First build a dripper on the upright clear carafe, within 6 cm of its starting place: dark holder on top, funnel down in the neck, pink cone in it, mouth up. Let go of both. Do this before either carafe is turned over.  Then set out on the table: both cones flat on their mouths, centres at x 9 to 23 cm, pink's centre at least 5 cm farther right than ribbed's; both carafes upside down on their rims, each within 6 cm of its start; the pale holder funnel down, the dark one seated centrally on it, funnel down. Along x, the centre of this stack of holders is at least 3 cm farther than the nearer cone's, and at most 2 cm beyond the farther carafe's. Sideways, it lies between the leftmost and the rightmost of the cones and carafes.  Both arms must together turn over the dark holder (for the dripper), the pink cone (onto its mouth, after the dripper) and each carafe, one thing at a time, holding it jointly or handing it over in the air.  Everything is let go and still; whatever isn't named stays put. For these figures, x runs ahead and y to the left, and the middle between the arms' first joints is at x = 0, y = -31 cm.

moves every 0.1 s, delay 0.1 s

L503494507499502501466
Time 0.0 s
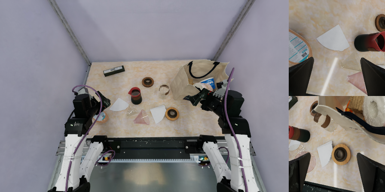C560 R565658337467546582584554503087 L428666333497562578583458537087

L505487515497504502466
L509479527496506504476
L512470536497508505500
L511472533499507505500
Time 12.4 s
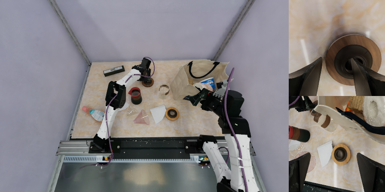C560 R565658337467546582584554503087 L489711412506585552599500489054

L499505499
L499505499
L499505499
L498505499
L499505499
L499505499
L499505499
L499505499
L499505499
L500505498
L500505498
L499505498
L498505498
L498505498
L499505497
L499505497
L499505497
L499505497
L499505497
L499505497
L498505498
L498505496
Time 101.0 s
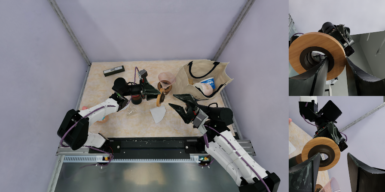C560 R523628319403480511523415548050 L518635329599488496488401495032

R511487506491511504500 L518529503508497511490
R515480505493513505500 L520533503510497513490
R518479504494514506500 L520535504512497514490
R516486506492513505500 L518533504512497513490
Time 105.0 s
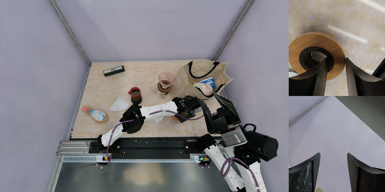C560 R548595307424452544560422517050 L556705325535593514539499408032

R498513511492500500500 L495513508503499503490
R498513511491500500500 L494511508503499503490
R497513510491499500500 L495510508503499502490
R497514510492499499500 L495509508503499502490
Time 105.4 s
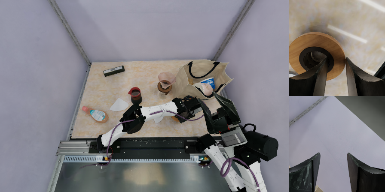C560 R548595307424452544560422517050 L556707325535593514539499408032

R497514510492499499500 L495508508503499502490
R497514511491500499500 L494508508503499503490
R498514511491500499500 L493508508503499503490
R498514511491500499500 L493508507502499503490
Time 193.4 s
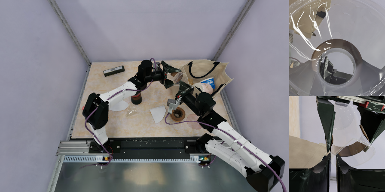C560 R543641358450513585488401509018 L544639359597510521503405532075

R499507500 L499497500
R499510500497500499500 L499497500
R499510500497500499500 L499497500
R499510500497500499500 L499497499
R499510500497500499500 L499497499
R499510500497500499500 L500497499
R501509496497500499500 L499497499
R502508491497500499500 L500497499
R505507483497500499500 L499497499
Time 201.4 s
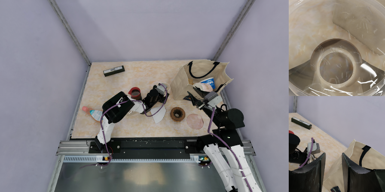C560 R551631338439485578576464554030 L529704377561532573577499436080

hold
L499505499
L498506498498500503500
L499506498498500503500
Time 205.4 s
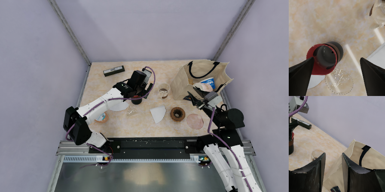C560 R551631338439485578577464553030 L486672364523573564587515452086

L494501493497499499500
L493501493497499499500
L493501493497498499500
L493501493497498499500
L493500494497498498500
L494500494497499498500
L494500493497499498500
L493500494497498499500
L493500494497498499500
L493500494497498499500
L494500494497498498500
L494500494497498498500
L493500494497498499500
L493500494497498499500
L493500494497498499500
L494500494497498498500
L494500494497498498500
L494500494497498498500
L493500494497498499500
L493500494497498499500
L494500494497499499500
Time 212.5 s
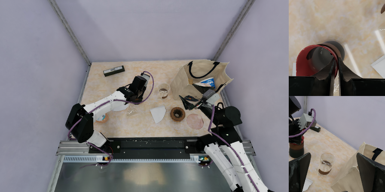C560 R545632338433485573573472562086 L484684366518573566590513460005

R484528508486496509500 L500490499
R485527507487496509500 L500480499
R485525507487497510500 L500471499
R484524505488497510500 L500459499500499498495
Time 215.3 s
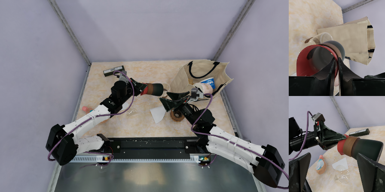C560 R518641336433469568547552571086 L496654360559522578548413487005

R492505504494498512500 L503427497510500460495
R492504506495499511500 L500429498509501460495
R493503509496499511500 L498432499508501460495
R492500511498499510500 L495436499507501461495
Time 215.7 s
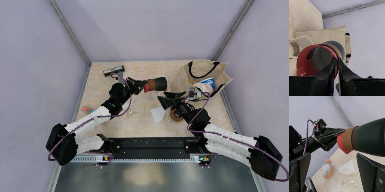C560 R515641339436466569541560568086 L498646361561504579523403488005

R492496512499499510500 L494440499506501462495
R491490514501499510500 L490444499506501462495
R490483515502499511500 L486446500506501462495
R490481517502500510500 L484452499507501464495
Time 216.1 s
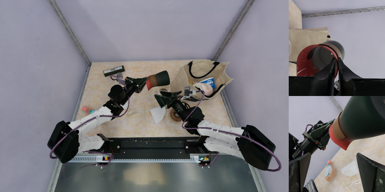C560 R510643343437465569537565567086 L499639361560488579492401491005

R492483517502500508500 L484457497508501467495
R494486515502500506500 L485460495508501471495
R497489512501500505500 L486461493509501475495
R498493509501500503500 L487463493510501479495
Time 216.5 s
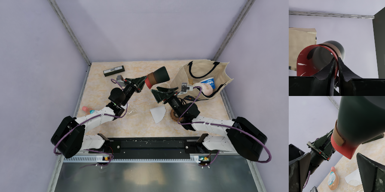C560 R507639348439461569534566567086 L498639363557480580475403494005

R498495507 L488466493510500483495
R498496507 L489471493510500486495
R498497507 L490475493509500487495
R498498507 L490476493509500488495
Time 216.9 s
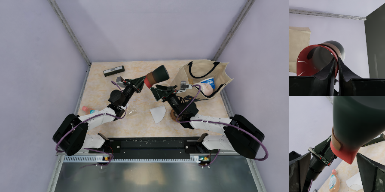C560 R506638349440459569533566568086 L497639362556475579467406494005

R499499507 L491475494509499489495
R500500505 L491473494509499490495
R501500504 L493471493509500491495
R502500503 L494472493509500492495
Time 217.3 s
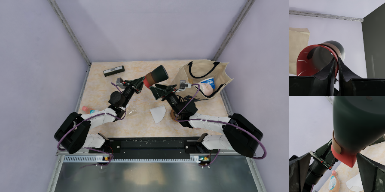C560 R505637350440459569533566568086 L496640362554473580464407493005

R502500503 L495472493508500492495
R501501503 L495472494508500492495
R501501502 L495473494508500492495
R501501502 L495473494508500492495
R501500502 L495472494508500492495
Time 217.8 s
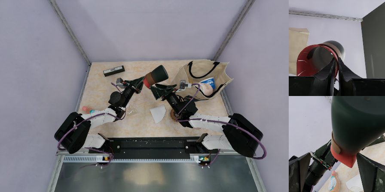C560 R505637351440459569533566568086 L495639362554472580463407493005

R501501502 L495472493508500493495
R501501502 L495472494508500493495
R501500502 L494472493508500493495
R501501502 L495472493508500493495
R501501502 L495472493508500493495
R501501502 L495472493508500493495
R501501502 L495472493508500493495
R501501502 L495473493508500493495
R501501502 L495473494508500493495
L495475494507500493495
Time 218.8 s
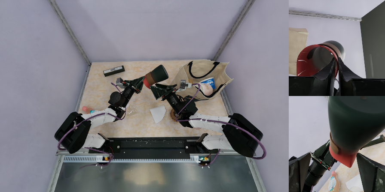C560 R505637351440459569533566567086 L495638362553471579462408491005

L496478495506500494495
R499499498 L496480496505500495495
R498499498 L497482496505500495495
R499500499 L497482496505500496495
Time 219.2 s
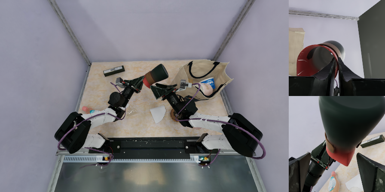C560 R506637352441459569533567567086 L495637362553469579461409490005

R499499499 L497482496505500496495
L497483496505500496495
L497483496505500496495
R499501502500499501500 L497485497504500496495
R500503504499498501500 L498487497503500497495
R500504507499498502500 L498490498503500497495
R500504507499497502500 L499492499502500498495
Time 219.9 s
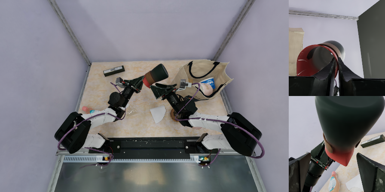C560 R506638353440460569532567567086 L495637362553468579461409490005

R500502506499497503500 L499494499
R499501505499497503500 L500496500501500499495
R500500505500497503500 L500498500
R500501506500497503500 L501501501500500500495
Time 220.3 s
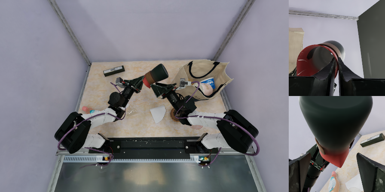C560 R506640355440460569530569566086 L495637362553468579461409490005

R500501504500497502500
R498498503
R495495502
R494493503
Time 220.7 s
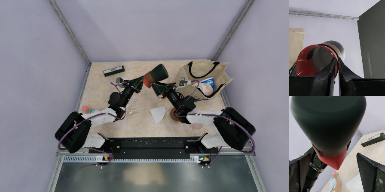C560 R506640357440459569528570566086 L495637362553469579461409490005

R494496505
R494498505 L500498500
R494499506 L500497499
R494500507 L500497499
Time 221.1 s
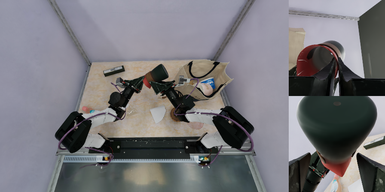C560 R504638359440457568526569567086 L495637362553469579461408490005

R493501507 L499497499
R493501508 L500497499
R493501507 L500497499
R493501507 L500498499
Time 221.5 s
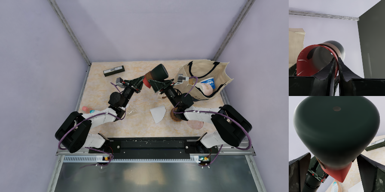C560 R503636361440457567526569567086 L495637362553469579461409490005

R493501507 L500498499
R492501508
R492501508
R492502507
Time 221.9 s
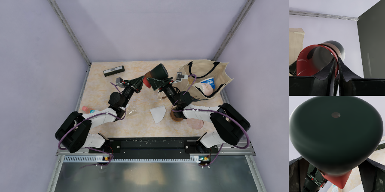C560 R501635363440456567526569568086 L495637362553468579460409490005

R494504505498500498500
R496505503498500498500
R497506501498500498500
R497506501498500498500
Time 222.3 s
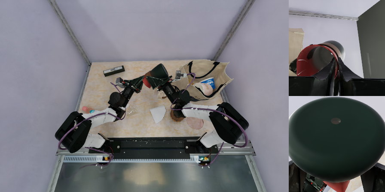C560 R500634364441456567526569568086 L495637362553468579460409490005

R497507501497500498500
R497506501497499498500
R497507501497500498500
R497507501498500498500
R497506501498500498500
R497506501498500498500
R497506500
R497505500
R497505500
R497505500
R497505500
R497505500
R498505500
R498504500 L499498499
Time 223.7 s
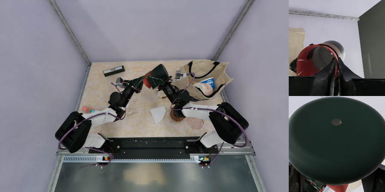C560 R500634364440457568526569567086 L495638362553469579461408491005

R499503501 L499497499
R499502500 L499497499
L499497499
L499497500
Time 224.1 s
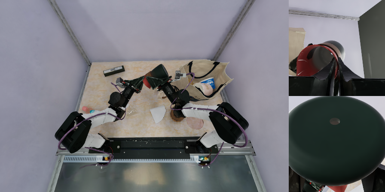C560 R500635365440458568527570567086 L495638362553469579461408491005

L499497500
L499497499
L499497500
L499497500
L499497500
L499497500
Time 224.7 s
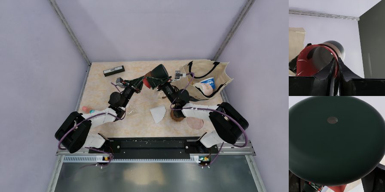C560 R500636365440459568527570566086 L495638362553469579461408491005

L499497500
R500499500500500500460 L499498500
R500499500500500500460 L499497500
R500499499500499500460 L499498500
R500499499500499500460 L499498500
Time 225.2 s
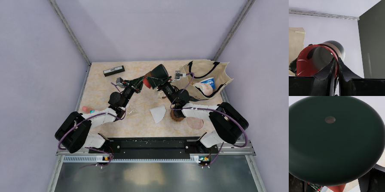C560 R500636365440459569527570566076 L495637362553469579461408491005

R500499500500500500460 L499498500
L499498500
L499498500
L499498500
L499498500
L499498500
L499498500
L499498500
L499498500
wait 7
L500498500500500499525
L500498500500500499525
L500499500500500500522
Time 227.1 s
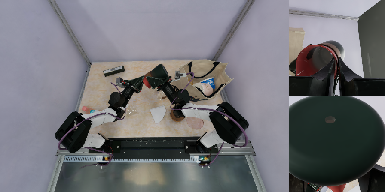C560 R500636365440460569528570565076 L495636362553468579460409489017

R501497499 L503505501
R501497499 L503506501
R501497499 L503506501
R501497499 L503506501
R501497499 L503506501
R501497499 L503506501
R501497499 L499508499
R501497499 L495510498
R501497499 L488514495
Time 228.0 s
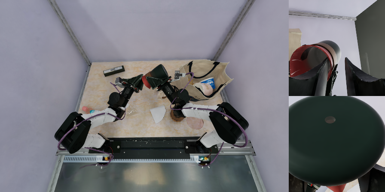C560 R500636365440460569528571565076 L494635362552466579459410488029

R502497499 L482518492
R502497500 L474523490
R503497501 L469526490497500502500
R499503503502501497490 L463527493497500507500
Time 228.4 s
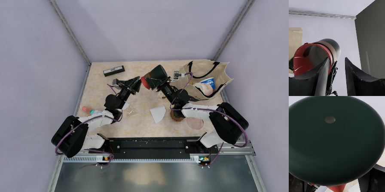C560 R498637364438461568527571565076 L489637359552466578460409488029

R495508505503502494490 L461529496496500512500
R496506505504502495490 L476528498494502512500
R489514508504502490490 L482538499489503517500
R483521511505502486490 L484548501484504521500
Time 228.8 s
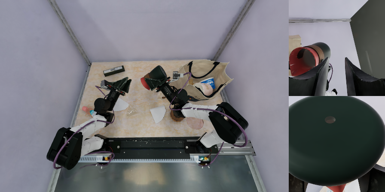C560 R498640365437464569532569565076 L474634357549462578463410479029

R477529512506502480490 L477555499481504524500
R474535512506502477490 L471556497480502524500
R480527508506501482490 L486556497480505519500
R480528507507500481490 L489559493478506517500
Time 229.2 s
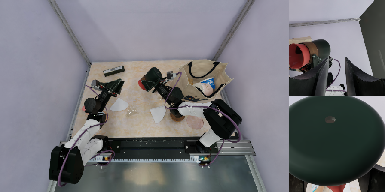C560 R491652369432477570547559565076 L462636354553473581481404480029

R480529507508499481490 L487559489477507515500
R483520506507499485490 L487552491479505512500
R480525504507498483490 L485547484481505510500
R480529504508497481490 L488548479479507509500
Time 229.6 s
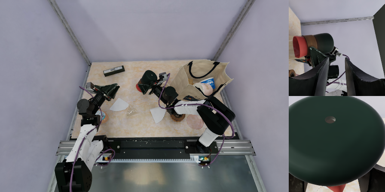C560 R488660370429486569555549567076 L457641350556484581491401486029

R483520504508498486490 L491545484480506506500
R482526503508497483490 L489542478481505505500
R482530502508496481490 L493540473481507503500
R479534503510495479490 L494540472481507502500
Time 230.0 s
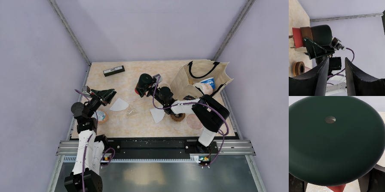C560 R483670371426497567562536570076 L452645343558493581499400491029

R478538502511493477490 L493537474481505500500
R479543501510493477490 L501532482483507497500
R481544500510492478490 L503529491484506496500
R485532500509494483490 L503524498486505495500
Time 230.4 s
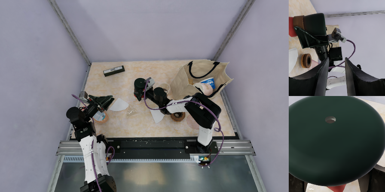C560 R478684371423511563564517575076 L450650335560499580504400496029

R488529500508495489490 L501520500488503496500
R492524501507496494490 L500518501489502496500
R492521503507497498490 L500517502490502496500
R493512504507498501490 L499517502490501496500
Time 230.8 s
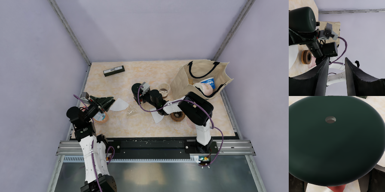C560 R477698369423523559562505578076 L451651334562501579503400499029

R492503504507498505490 L499516503490501496500
R492495504507498507490 L499516503490501496500
R492494504507499508490 L499516503490501496500
R493496504506499507490 L499516503490501496500
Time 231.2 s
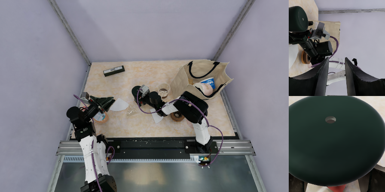C560 R477704369423525559561502579076 L451651334562501579503400499029

R494498503506499506490 L499516503490501496500
R495500502505499505490 L499516503490501496500
R496503502504499504490 L499515503491501496500
R496506501503499503490 L499512502493500497500
